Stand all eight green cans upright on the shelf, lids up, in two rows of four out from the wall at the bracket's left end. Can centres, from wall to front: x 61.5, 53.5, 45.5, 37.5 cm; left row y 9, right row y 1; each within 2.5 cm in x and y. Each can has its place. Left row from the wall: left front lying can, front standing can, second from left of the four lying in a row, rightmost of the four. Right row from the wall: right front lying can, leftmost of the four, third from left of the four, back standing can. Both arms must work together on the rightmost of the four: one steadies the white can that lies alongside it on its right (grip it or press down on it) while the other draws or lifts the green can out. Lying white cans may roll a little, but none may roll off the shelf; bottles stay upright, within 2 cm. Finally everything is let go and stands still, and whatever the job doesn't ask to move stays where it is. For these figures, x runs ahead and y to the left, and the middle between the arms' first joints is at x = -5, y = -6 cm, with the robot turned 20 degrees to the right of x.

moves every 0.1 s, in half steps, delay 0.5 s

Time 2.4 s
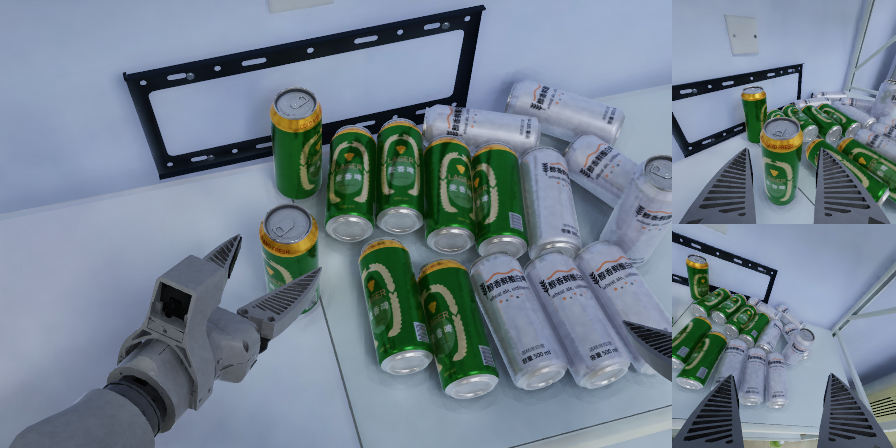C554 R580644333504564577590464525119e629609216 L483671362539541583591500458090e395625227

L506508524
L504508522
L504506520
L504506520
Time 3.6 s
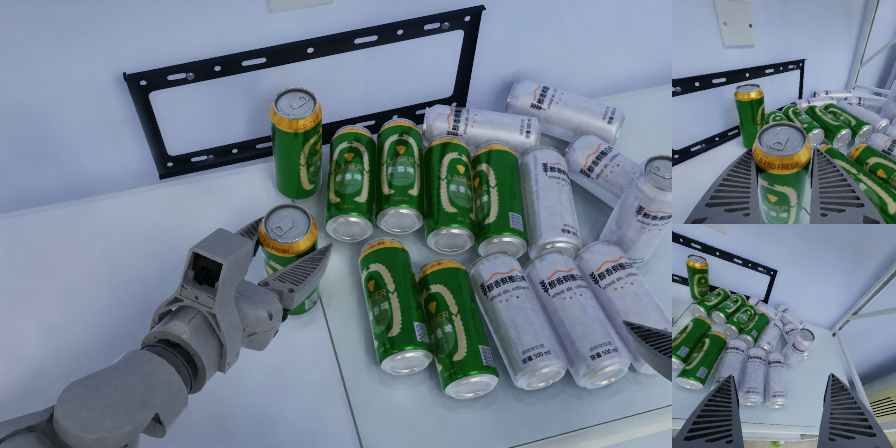C554 R580644333504564577590464525119e629609216 L487675372539540583590500457074e397632237

L502468500
L502466502
L502464504
L502464504
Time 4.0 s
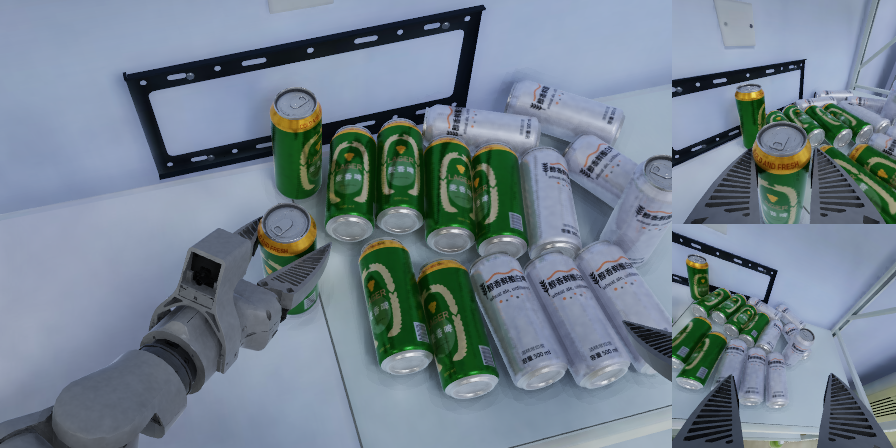C554 R580644333504564577590464525119e629609216 L486675372539541583590500457074e397632237

L502476502
L502486502
L500494502
L500494502
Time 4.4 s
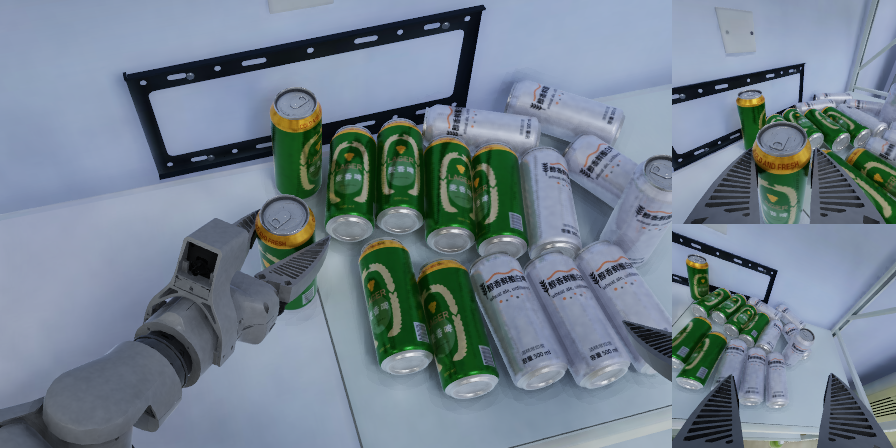C554 R580644333504564577590464525119e629609216 L486670372539541582590500457074e397632237

L502494502
L502494502
L502494502
hold
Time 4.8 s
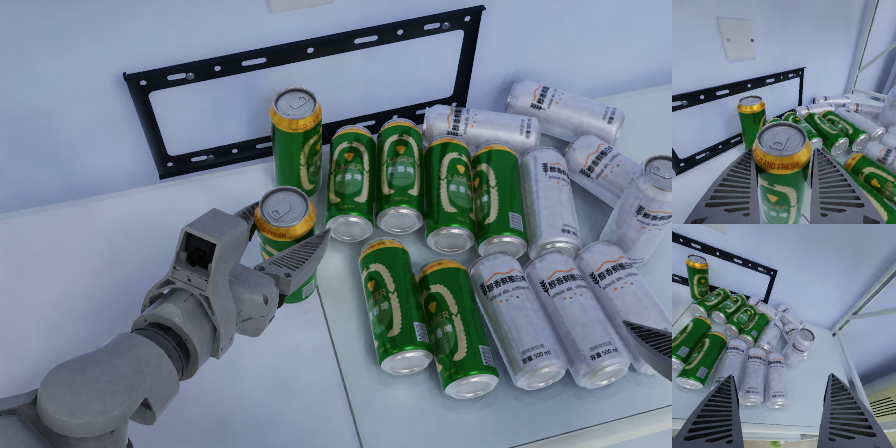C554 R580644333504564577590464525119e629609216 L486668372539541582590500457074e397632238

hold
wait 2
L492496499500498498490e505502488
L470488497501492490490e516506452
L434486486503484484490e532504405
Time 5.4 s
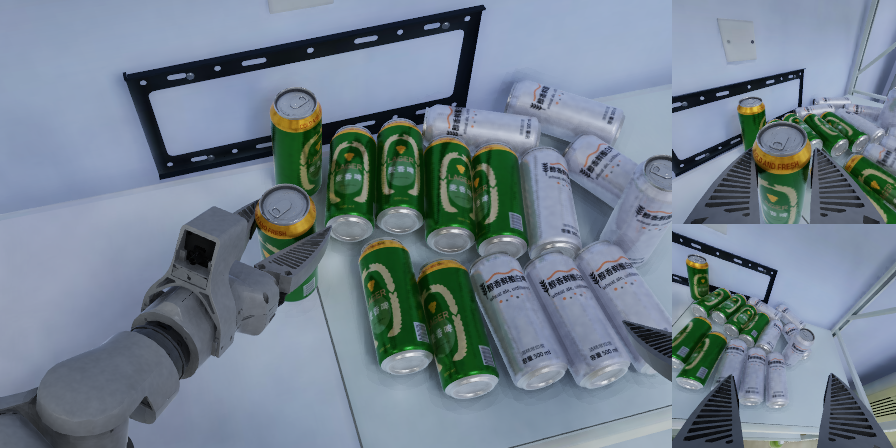C554 R580644333504564577590464525119e629609216 L486667372539540583590500457074e398632236

L389488474504476482490e548494363
L347502449501470486490e564472338
L314520422498468496490e575448329
L306532397495468507490e582426336
L321536382491472513490e582412360
L359532388489480515490e569418395
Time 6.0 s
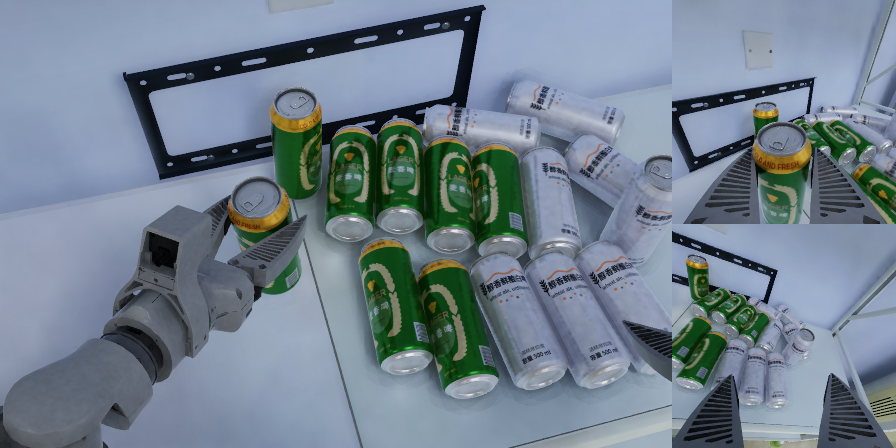C554 R580644333504564577590464525119e629609216 L473662371534534587594493466074e403630221

L413522421491490511490e547442438
L467510463496496504490e520474474
L493502491
hold
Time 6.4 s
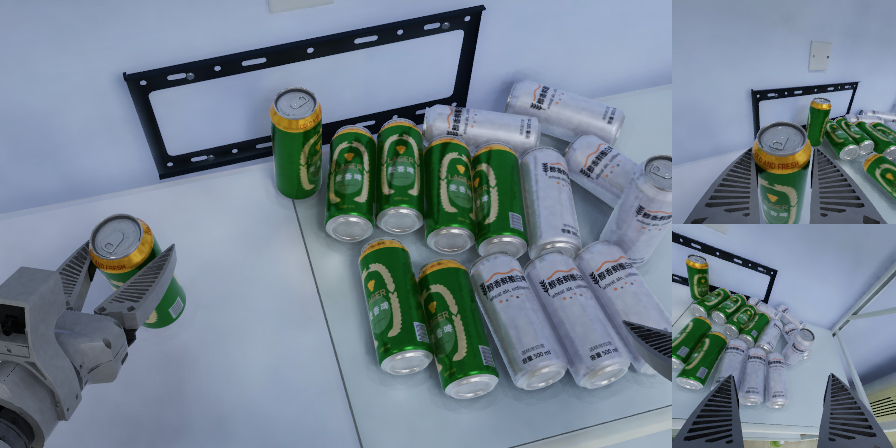C554 R580644333504564577590464525119e629609216 L436665354515536592599496486074e416621194

hold
hold
R500500502e500502502
R496504504498500504500e498506504
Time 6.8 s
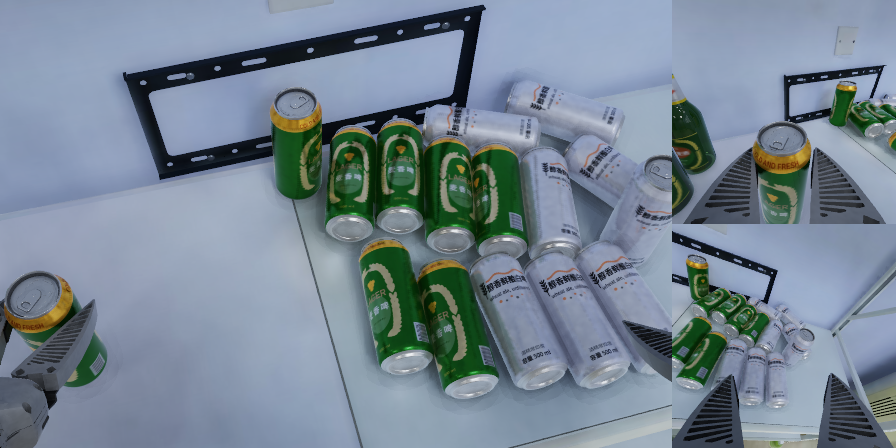C554 R580644333504564577590464525119e629609216 L425668345508540591600499491074e423613184

R493508509497502508500e497512508
R487512513497502512500e495520514
R484510524497502516500e494526519
R479512530498502520500e492530527
R473512535496502522500e493534533
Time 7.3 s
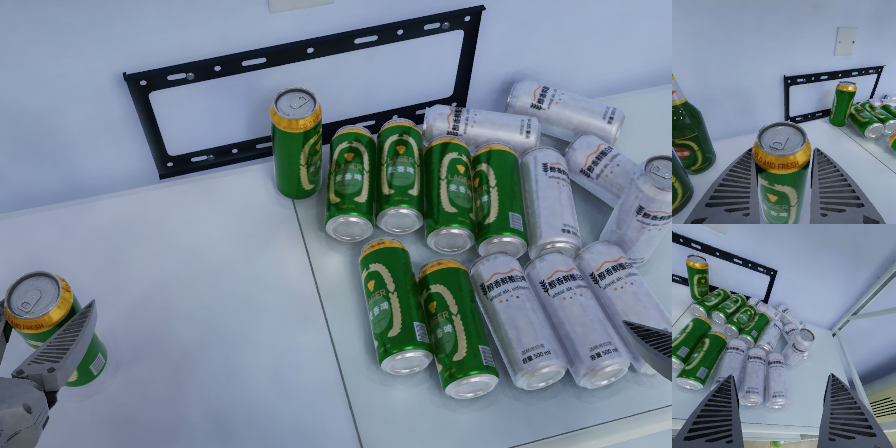C554 R580644334503564577590465525119e628610217 L425668345508540591600500491074e423613183

R469512539494502525500e492534543
R464510545494500527500e492534549
R454510548494500527500e491534553
R448508549493498529500e489534561
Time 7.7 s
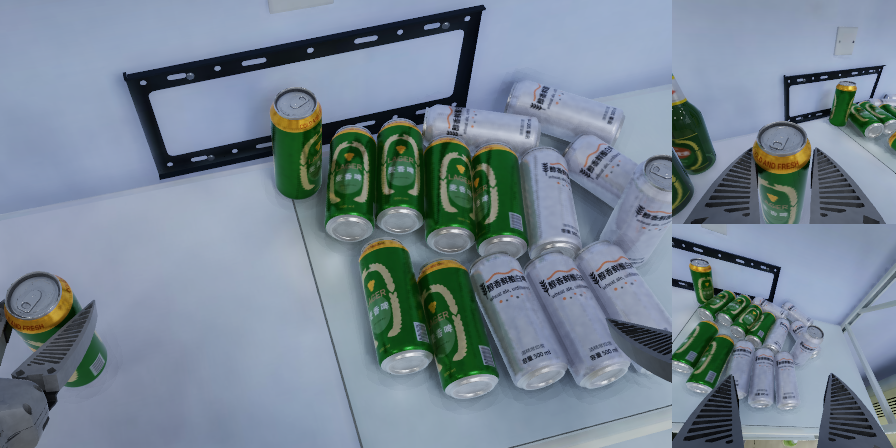C554 R576648336496567574594476526119e627614221 L425668345508540591600500491074e423613183

R445504553493498529500e490530567
R441504554490496527500e488526571
R435502554490494525500e489520577
R435498554490494523500e489512579
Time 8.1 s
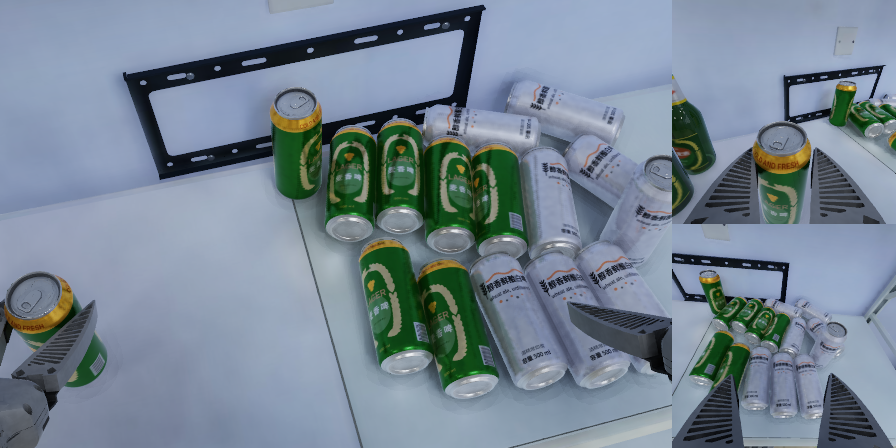C554 R567654342484571569596496527119e626621229 L425668345508540591600500491074e423613183

R434496552488494523500e489506579
R436494552488492521500e489500581
R440494550489492517500e491494581
R446494547489494513500e491486579
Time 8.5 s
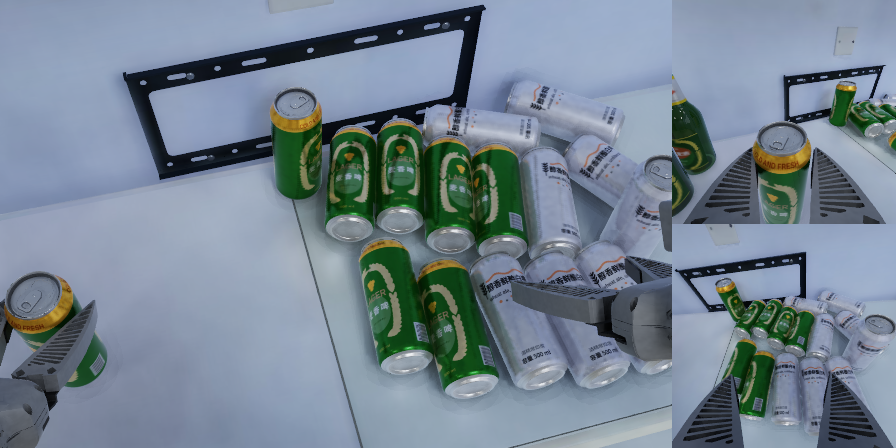C554 R554659350468573561594517530119e623626242 L425668345508540591600500491074e423613183

R452496544487494511500e493480577
R462494544487496507500e493474577
R472492543488496505500e494468571
R482494544490498503500e496464565
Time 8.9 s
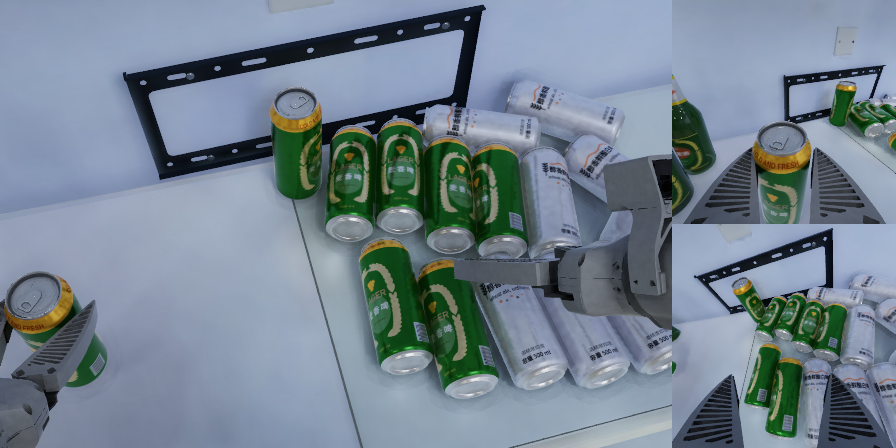C554 R540663357454574550588533533119e621627257 L425668345508540591600500491074e423613183

R490496541490500501500e497462558
R496496541492502499500e497460553
R504494540492502499500e498460548
R509494537494502497500e500460542
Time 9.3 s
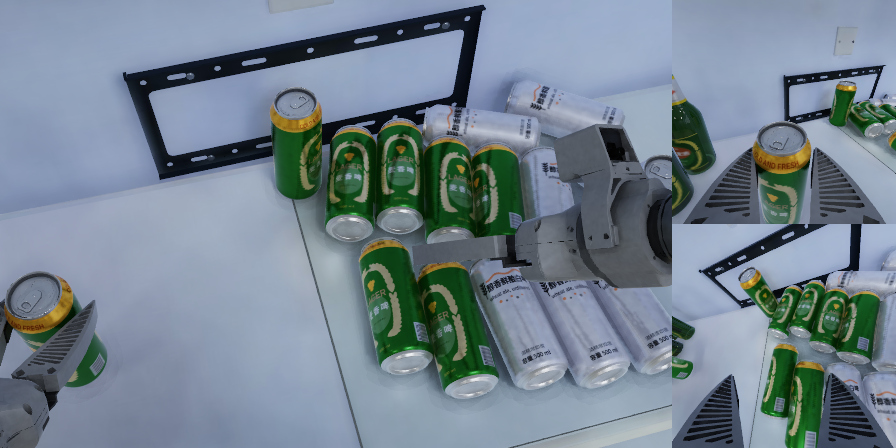C554 R531666362448576538585542532119e620623270 L425668345508540591600500491074e423613183

R515492535496504496500e499462536
R515492531496504496500e501464530
R517494529496504496500e500468526
R514490527498504496500e500474520
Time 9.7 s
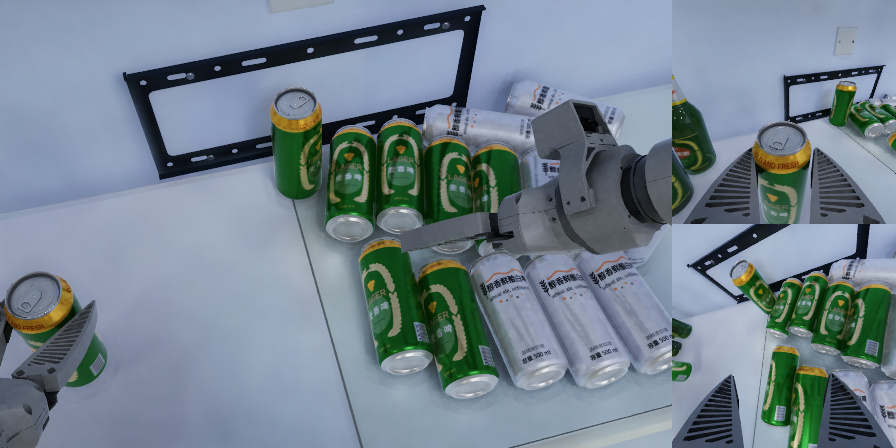C554 R530670367448580531585544528119e619617280 L425668345508540591600500491074e423613183

R510490519e499482514
R507494513e501488508
R503496508e500494504
R505498506
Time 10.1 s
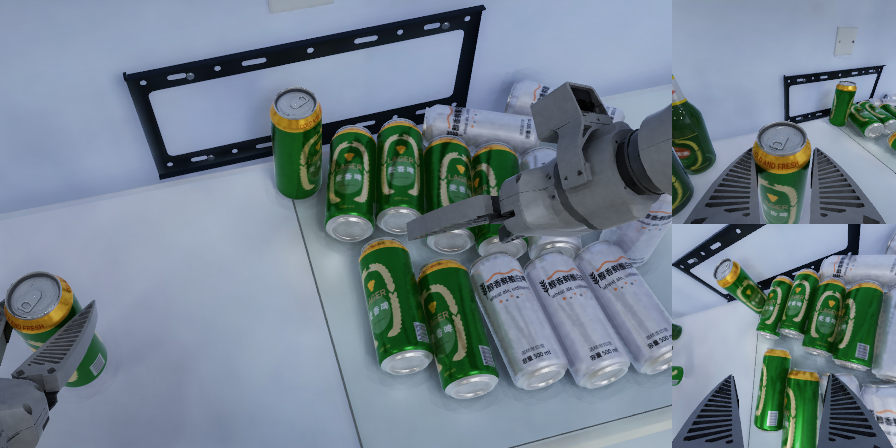C554 R534671371452583528587542525119e619611286 L425668345508540591600500491074e423613183

R502498504
R502500504
R502500504
hold
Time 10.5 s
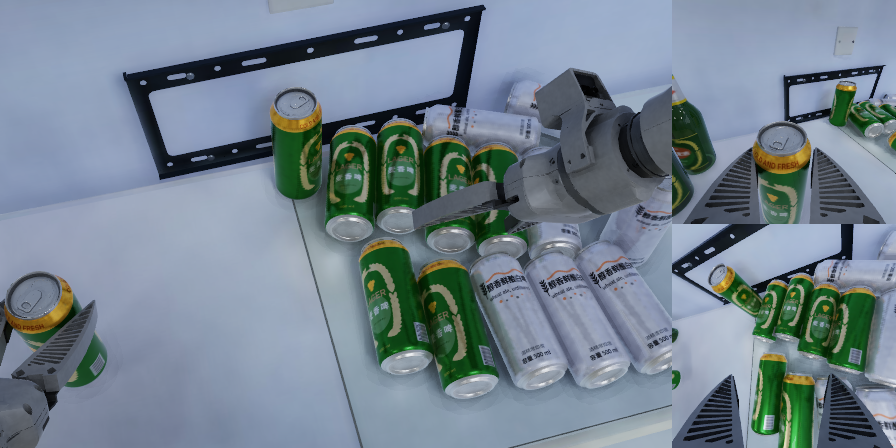C554 R534670373453584527588542524119e619608288 L425668345508540591600500491074e423613183

R492500501498500500500e497498506
R466502497494498503500e486494521
R431502492490494503500e473490539
R407502488490492501500e463482554
R394502483490490499500e454470564
R400508481487488493500e446456569
R418512485489490485500e440444574
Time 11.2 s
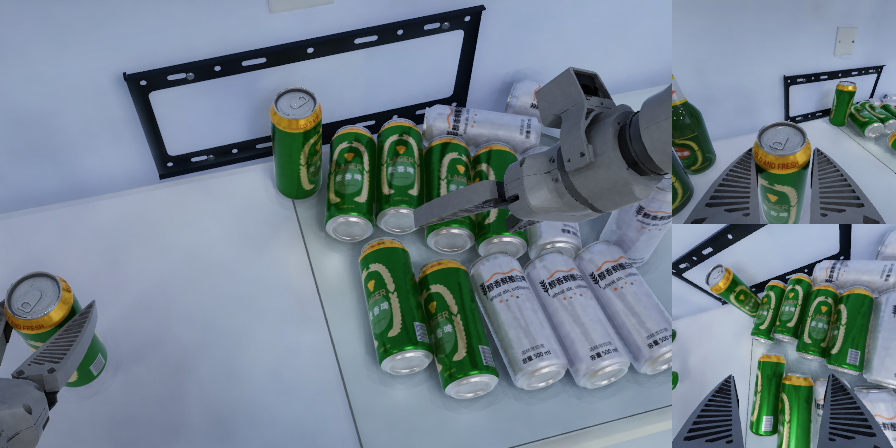C554 R533671373453584526588542523119e617607290 L425668345508540591600500491074e423613183

R443514495494492478500e440434568
R472516503498494474500e445428557
R499514512501498472500e448428547
R516508523504500474500e457432536
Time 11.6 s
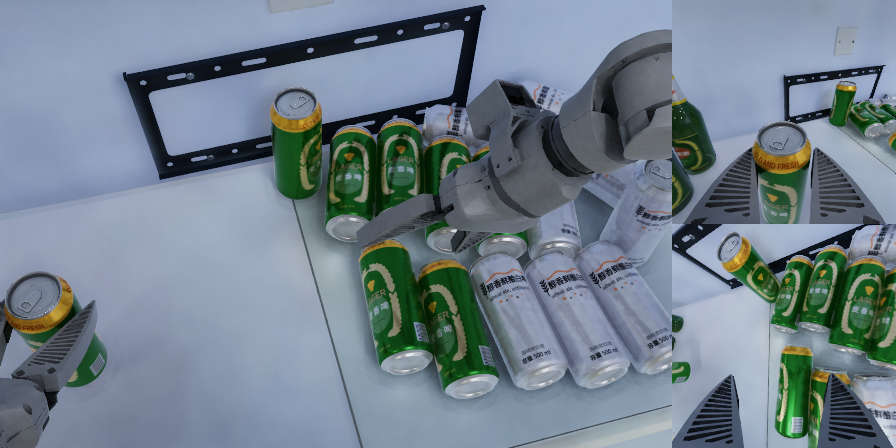C554 R515676367453587513587543524119e610602300 L425668345508540591600500491074e423613183

R522502524504502480500e466446525
R514496521505502488500e477464514
R503494510501500494500e489484507
R498496502
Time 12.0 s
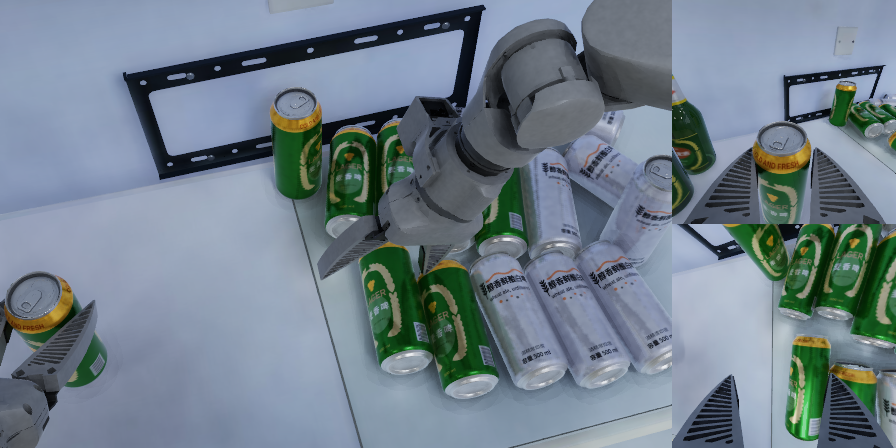C554 R510683365470595507593528525119e600591311 L425668345508540591600500491074e423613183

hold
R497498494
R497498494
R497498494
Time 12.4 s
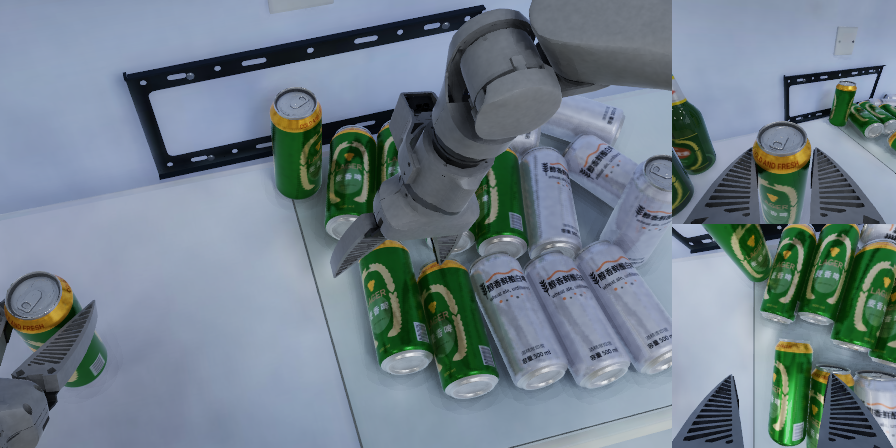C554 R513684369480597510595517524119e595583315 L425668345508540591600500491074e423613183

R498498498
R496498498
R496498500
hold
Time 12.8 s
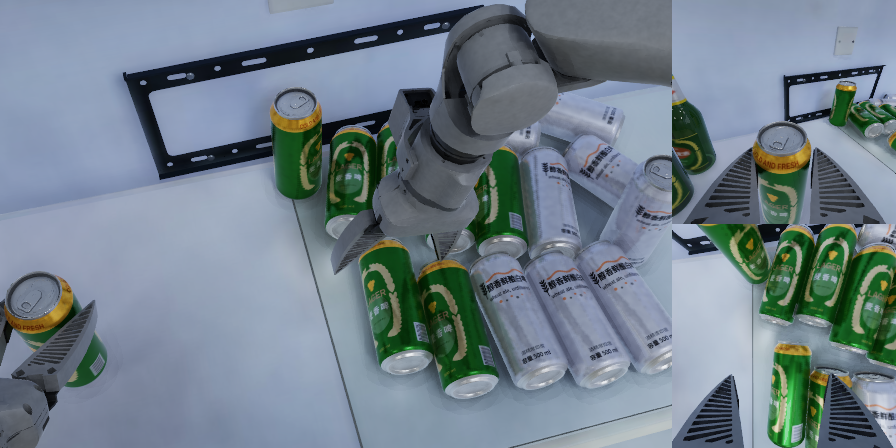C554 R514684368480598509595517525119e594583315 L425668345508540591600500491074e423613183

hold
hold
hold
R498512502496500500465
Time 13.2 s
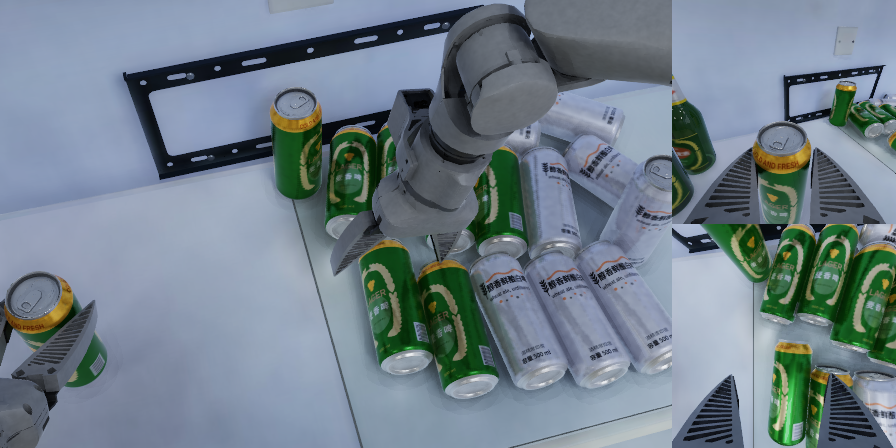C554 R513684368480598509595517525119e594583315 L425668345508540591600500491074e423613183

R494524503494498499465
R492532501490498497484
R492536499490498497505
R494538499490498497500e451512512
R494538497490498497500e447514511
R492532501490498497500
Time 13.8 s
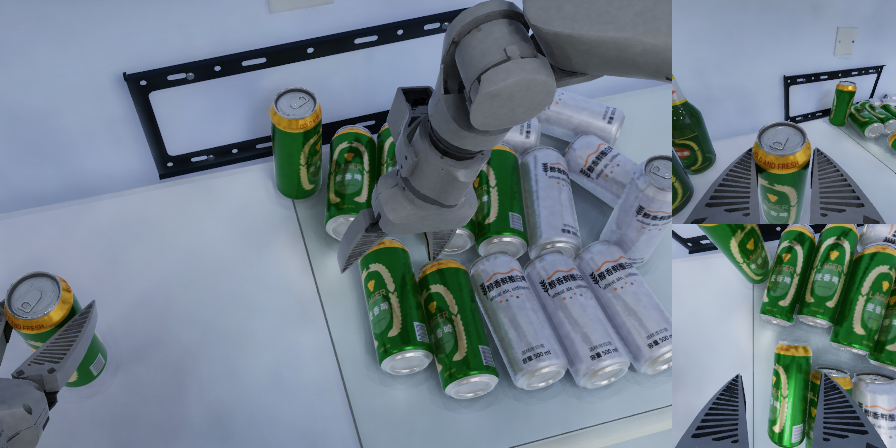C554 R513685370480598508595517525079e591584316 L425668345508540591600500491074e423613183

R492536499490496497500
R495536492492498497500
R497534492
R501528494
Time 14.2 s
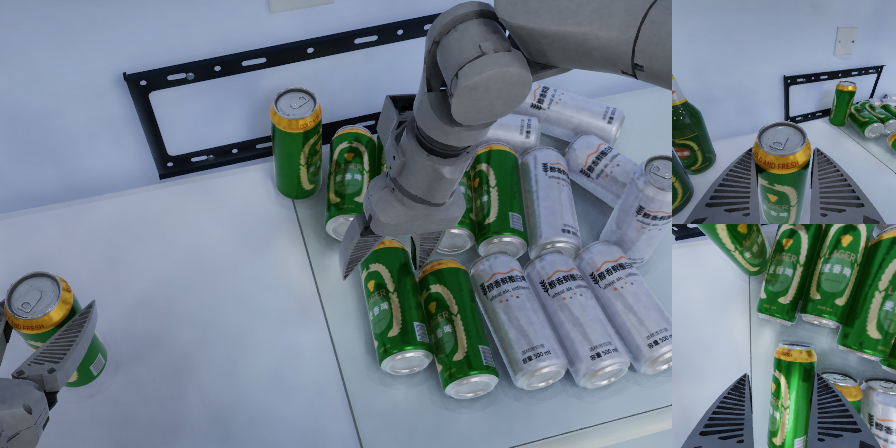C554 R511690371482598501595517524083e582587319 L425668345508540591600500491074e423613183

R503526494
R503522494
R504520496
R504518498
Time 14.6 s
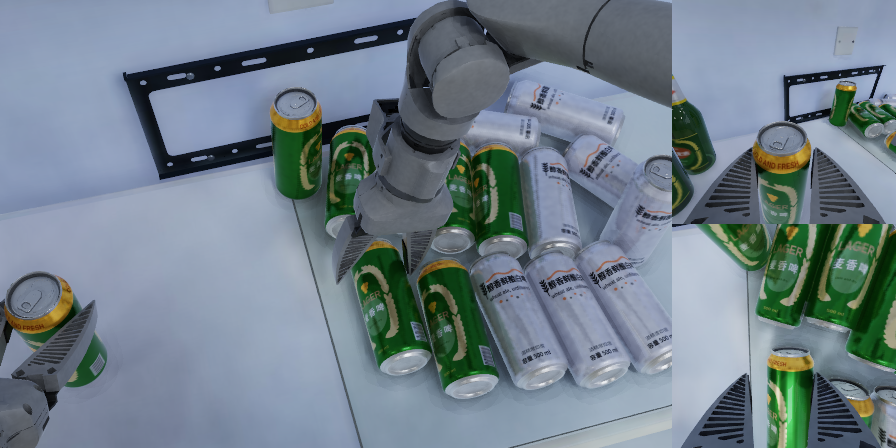C554 R509695371483598496595518524083e574591320 L425668345508540591600500491074e423613183

R504516498
R506514497
R506512495
R506512495
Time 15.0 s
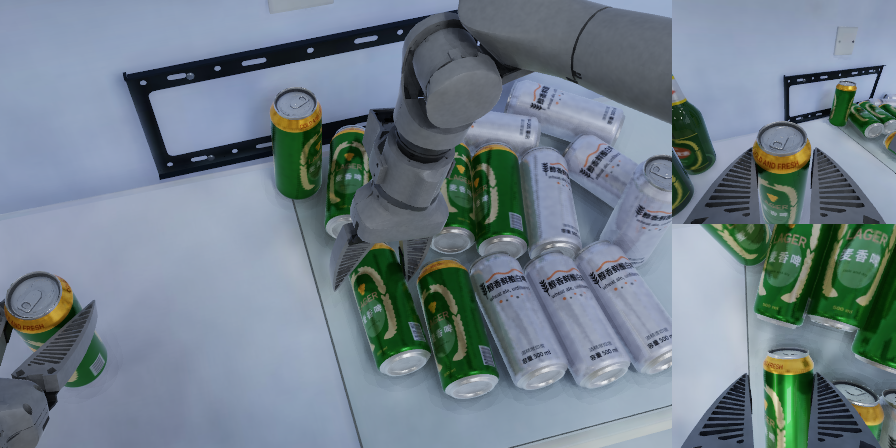C554 R509698371483598496595518525084e572592319 L425668345508540591600500491074e423613183

R506510497
R506510499500500500483
R506508499500500500483
R506504497500500498488
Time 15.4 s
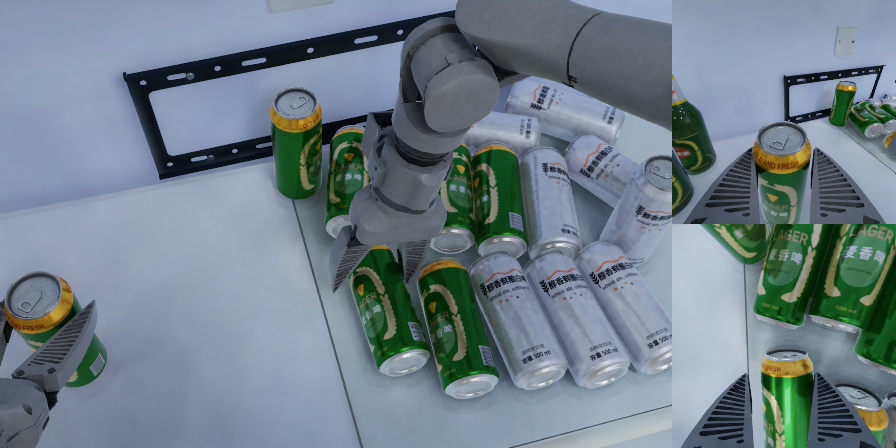C554 R509699371483598496595518525084e572593319 L425668345508540591600500491074e423613183

R506502497500500498493
R506492497500500498460
R506484499500500500460
R502474504512500503460
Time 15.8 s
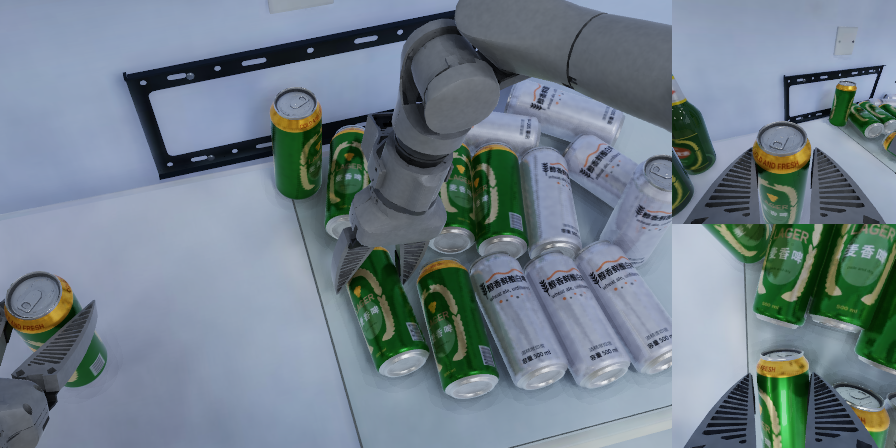C554 R509699371482598496595518525069e572593319 L425668345508540591600500491074e423613183

R499466508525500508490
R501458512531500509490
R503456516533502509490
R499456514531502509490
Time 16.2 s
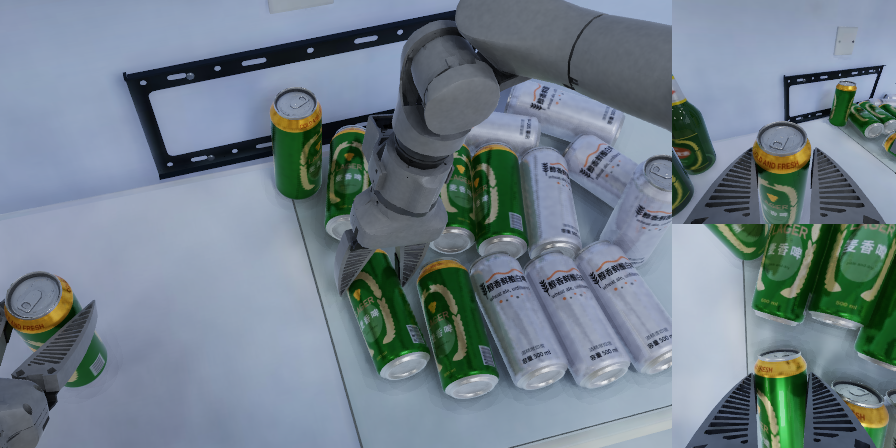C554 R510699369483599495595517525069e576592319 L425668345508540591600500491074e423613183

R497456512531502511490
R497456514531502511490
R497458510531502509490
R499460510531502509490
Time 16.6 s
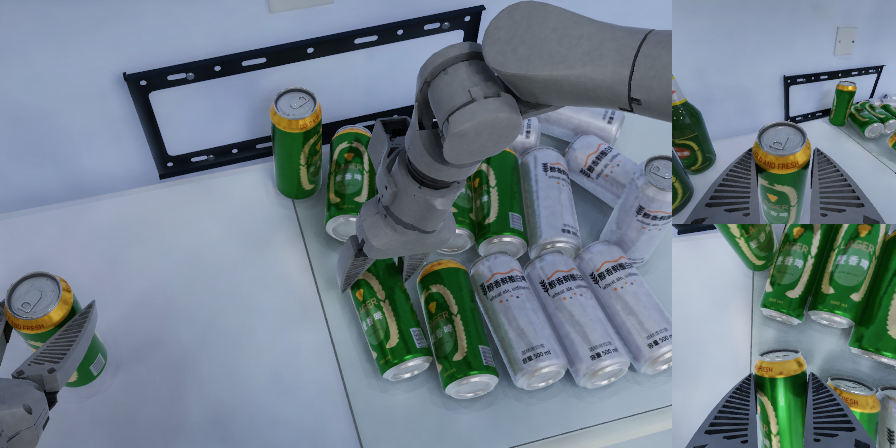C554 R510694369479597513594516529069e591587316 L425668345508540591600500491074e423613183

R500464504529500509490e547494466
R500468502529500509490e541496466
R495456510531500509490
R497454512531502509490
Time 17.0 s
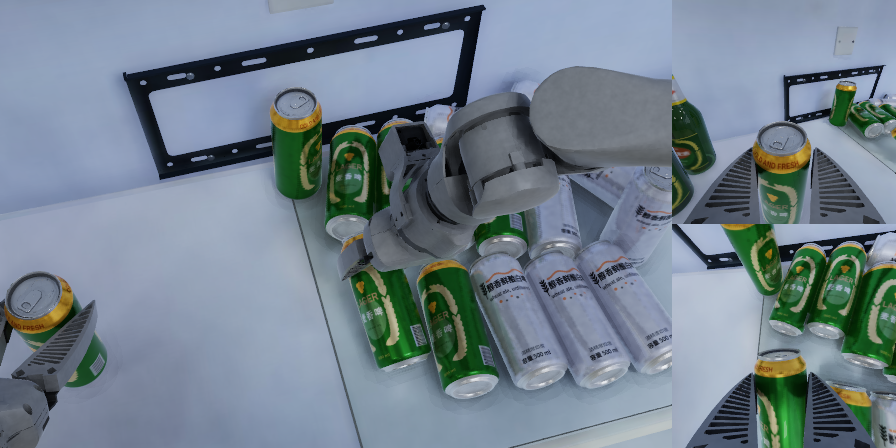C554 R509687371474591533594515532069e605586309 L425668345508540591600500491074e423613183

R498462504529502509490
R498468500529502511490
R498468500529500511490
R498480498515500507490e513506483
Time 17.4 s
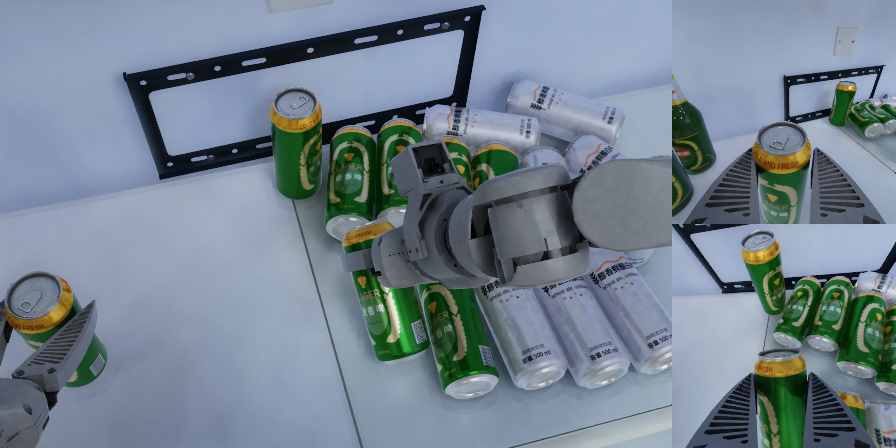C554 R509680371469581551593513535069e613587302 L425668345508540591600500491074e423613183

R498492498e502494500
R497488506
R497488506
R496490504
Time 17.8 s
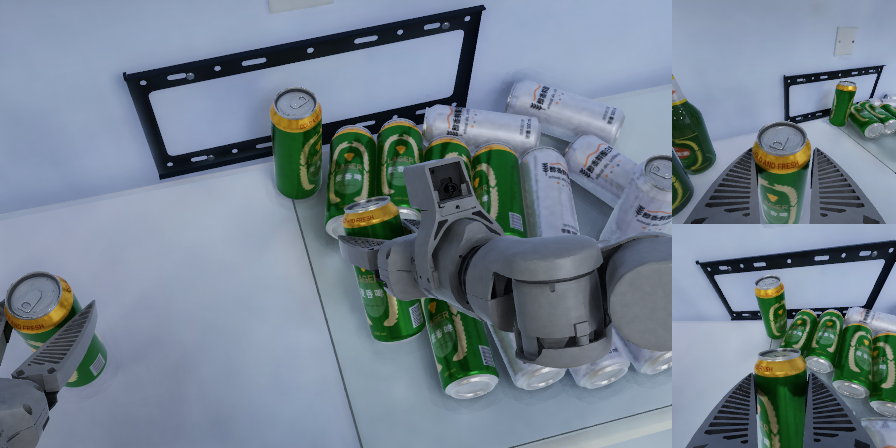C554 R509674372465566566592511538069e618591297 L425668345508540591600500491074e423613183

R496490504
R496492504
R498494502
R498496502
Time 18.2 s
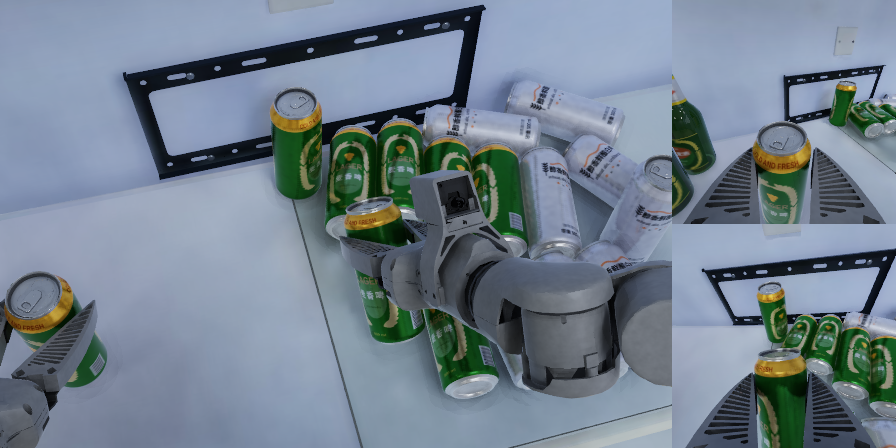C554 R510674371465565567592511537069e619591295 L425668345508540591600500491074e423613183

hold
hold
R493498509504500502490e496506502
R472494525508496503490e487516509
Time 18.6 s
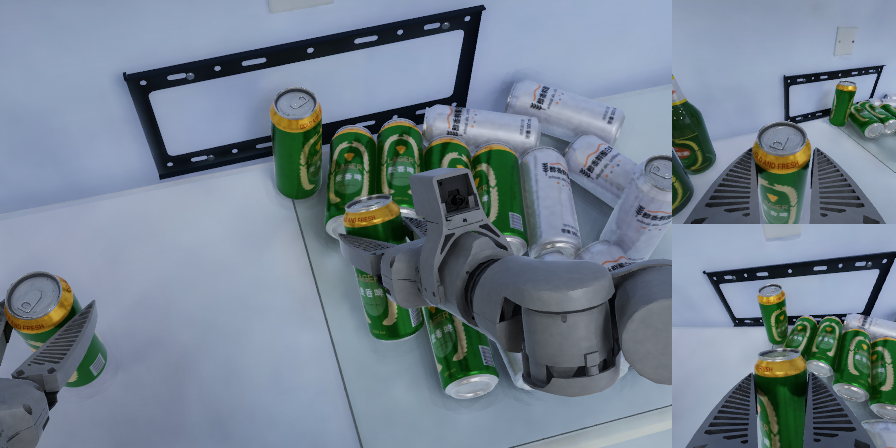C554 R509673372464565567592512538069e619591295 L425668345508540591600500491074e423613183

R443496541514490505490e474534518
R411488556521484508490e458552526
R385488559525482512490e444568527
R364486556529480515490e430584524
R347480546530478517490e417598515
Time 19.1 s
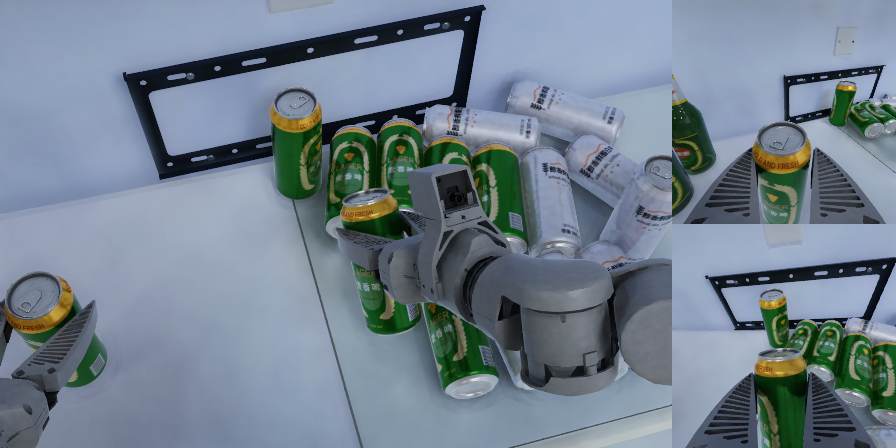C554 R507672374463562569591512539069e617593296 L425668345508540591600500491074e423613183

R343478536530480519490e406608504
R345484522528482520490e397612489
R356494509524486518490e391612472
R374500501522490516490e388606456
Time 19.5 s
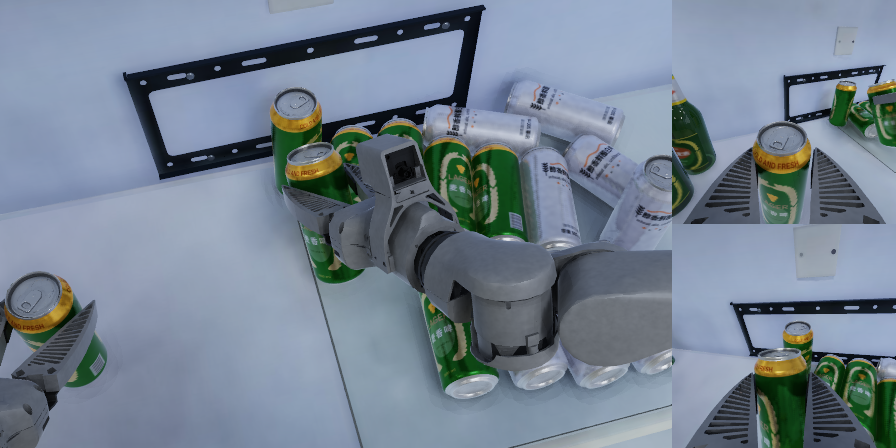C554 R486665388449543575585509552069e607605300 L425668345508540591600500491074e423613183

R393522492515494515490e389596444
R412540486511496511490e394584435
R428552480505498508490e401568431
R444562477500500504490e414554433
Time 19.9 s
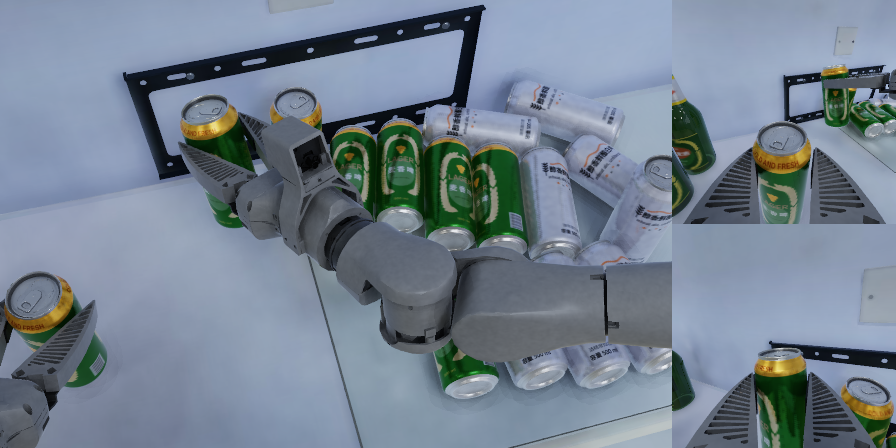C554 R456656397435518574576505565069e589624300 L425668345508540591600500491074e423613183

R457562474e428538440
R470554477e448526452
R482536482e467516469
R491516491e485508485
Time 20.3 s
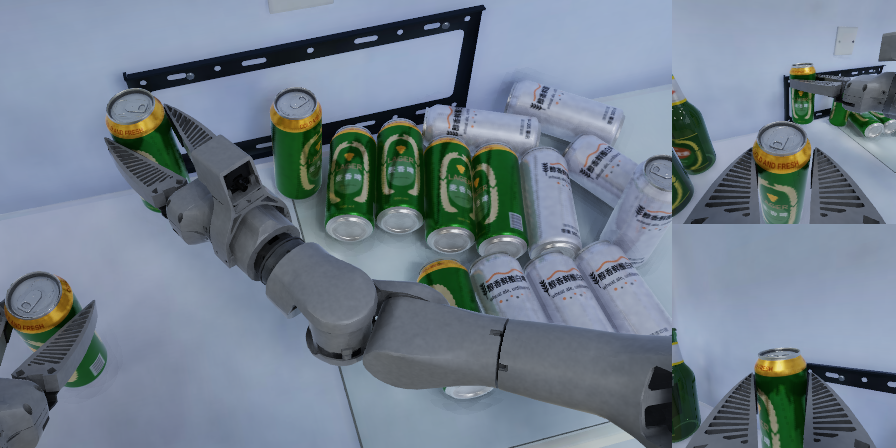C554 R438659397432504573573502568068e569639290 L425668345508540591600500491074e423613183

R498504496
hold
hold
hold
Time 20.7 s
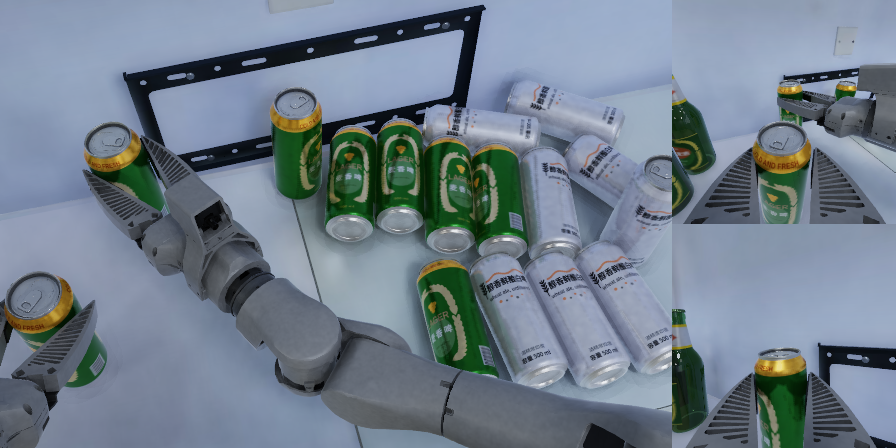C554 R432669393432504573573502568068e558645282 L425668345508540591600500491074e423613183

R495504507
R487508515
R482510520
R482508520
R482506520502500504490
R482504522
